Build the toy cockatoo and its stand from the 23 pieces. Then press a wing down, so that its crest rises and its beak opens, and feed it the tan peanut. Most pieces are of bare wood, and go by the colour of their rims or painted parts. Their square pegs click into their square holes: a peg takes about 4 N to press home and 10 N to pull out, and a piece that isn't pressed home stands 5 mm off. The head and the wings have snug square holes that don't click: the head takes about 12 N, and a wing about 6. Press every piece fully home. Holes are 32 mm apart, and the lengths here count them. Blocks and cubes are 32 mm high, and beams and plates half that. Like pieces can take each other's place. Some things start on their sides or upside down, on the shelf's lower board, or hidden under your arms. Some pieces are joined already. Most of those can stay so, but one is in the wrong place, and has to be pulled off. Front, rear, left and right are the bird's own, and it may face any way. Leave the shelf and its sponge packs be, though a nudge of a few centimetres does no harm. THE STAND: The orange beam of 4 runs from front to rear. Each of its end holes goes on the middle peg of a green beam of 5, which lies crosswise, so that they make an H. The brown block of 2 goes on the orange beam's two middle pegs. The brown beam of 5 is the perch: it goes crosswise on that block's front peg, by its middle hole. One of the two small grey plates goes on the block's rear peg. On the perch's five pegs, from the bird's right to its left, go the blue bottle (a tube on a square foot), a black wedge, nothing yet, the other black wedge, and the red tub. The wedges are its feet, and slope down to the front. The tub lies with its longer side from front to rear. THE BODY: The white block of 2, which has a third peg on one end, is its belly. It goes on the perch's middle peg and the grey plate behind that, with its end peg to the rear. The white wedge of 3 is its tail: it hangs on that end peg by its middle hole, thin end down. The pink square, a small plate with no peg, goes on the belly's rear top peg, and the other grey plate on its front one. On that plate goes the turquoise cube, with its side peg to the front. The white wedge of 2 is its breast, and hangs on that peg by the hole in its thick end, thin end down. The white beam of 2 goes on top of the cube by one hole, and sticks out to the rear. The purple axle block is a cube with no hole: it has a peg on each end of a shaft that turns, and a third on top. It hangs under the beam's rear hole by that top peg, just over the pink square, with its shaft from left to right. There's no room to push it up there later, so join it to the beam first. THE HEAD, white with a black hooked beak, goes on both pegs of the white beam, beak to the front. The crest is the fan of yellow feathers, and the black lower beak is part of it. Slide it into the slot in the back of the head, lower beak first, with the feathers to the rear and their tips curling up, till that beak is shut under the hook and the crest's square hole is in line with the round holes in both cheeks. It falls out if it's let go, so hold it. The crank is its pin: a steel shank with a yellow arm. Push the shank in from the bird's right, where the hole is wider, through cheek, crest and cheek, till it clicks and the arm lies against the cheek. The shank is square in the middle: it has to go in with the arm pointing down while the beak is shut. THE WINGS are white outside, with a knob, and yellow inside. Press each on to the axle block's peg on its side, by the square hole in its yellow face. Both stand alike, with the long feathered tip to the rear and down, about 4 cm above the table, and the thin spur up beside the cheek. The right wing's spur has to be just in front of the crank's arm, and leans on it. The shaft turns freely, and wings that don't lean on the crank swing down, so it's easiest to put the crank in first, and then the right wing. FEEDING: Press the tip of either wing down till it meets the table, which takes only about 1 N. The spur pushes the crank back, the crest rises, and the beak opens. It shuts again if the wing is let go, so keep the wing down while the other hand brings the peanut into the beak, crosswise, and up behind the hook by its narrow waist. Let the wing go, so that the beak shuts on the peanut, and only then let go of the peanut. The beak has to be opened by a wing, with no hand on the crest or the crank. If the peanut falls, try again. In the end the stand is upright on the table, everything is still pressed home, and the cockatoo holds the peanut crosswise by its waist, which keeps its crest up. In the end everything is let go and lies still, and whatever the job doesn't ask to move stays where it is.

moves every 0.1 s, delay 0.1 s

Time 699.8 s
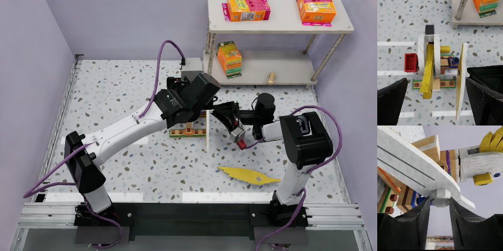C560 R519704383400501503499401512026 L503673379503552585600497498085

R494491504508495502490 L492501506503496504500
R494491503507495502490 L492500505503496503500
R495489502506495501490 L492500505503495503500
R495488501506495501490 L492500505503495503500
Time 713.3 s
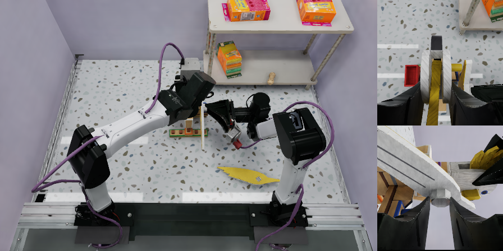C560 R514700382400498495503400495027 L501683389500550586600501500031

R498514504495505499490
R497514504495504499490
R496514504495504499490
R496514504495504499490
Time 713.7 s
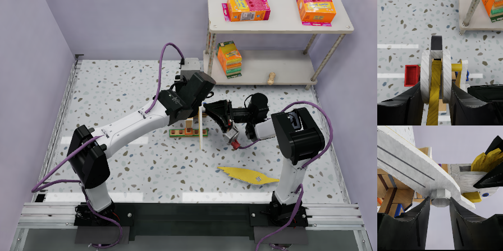C560 R512701382400498495503400495027 L501683389500550586600501500031

R496514505495504499490
R496514504495504499490
R497514504495503499490
R498514503495503499490
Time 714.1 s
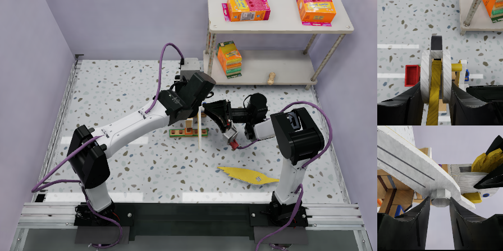C560 R511701382400498496503400495027 L500683389499550587600501500031

R499514503495503499490
R499514503495503499490
R498514503495503499490
R498514503495503499490
R499514503495503499490
R499514503495502499490
R499514503495502499490
R499514503495502499490
R499514503495502499490
R499514503495502499490
R499513502496502499490
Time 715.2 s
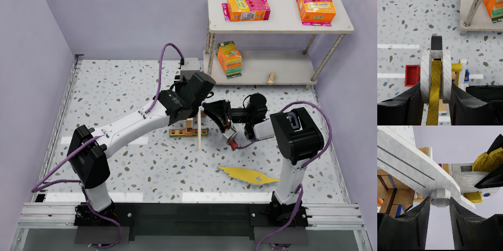C560 R511701383400498497502400496027 L500683389499550587600501500031

R499509501497502500490
R499504500
hold
R503500501
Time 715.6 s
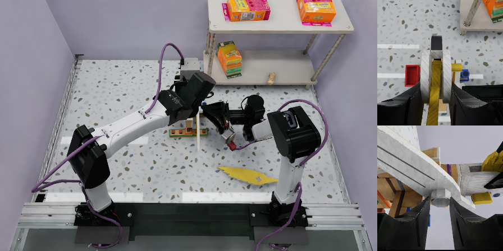C560 R510704383400498498502400499027 L500683389499550587600501500031

R503499501
R503499501
R503500501
R503500501
R504500501
R503500501
R503500501
R503500501
R503500501
R503500501
R503500501
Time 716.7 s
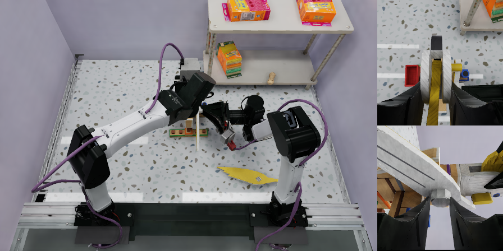C560 R510704383400498498502400499027 L500683389499550587600501500031

R503501500
R503501500
R503501500
R502500501
